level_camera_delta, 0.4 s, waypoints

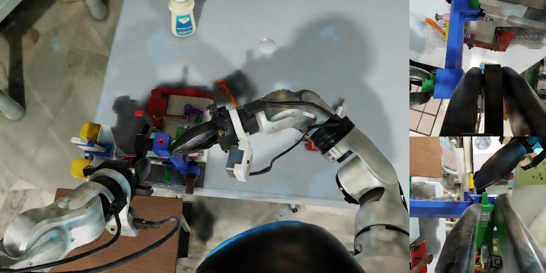R -41 493 172, -94 21 -27, -24 -97 6, 18. L -108 510 149, 24 73 64, -97 22 11, 12. Camera 661, 0 94 35, 100 0 0

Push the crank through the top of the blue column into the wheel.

R500499499501500500515 L501499500501500499488
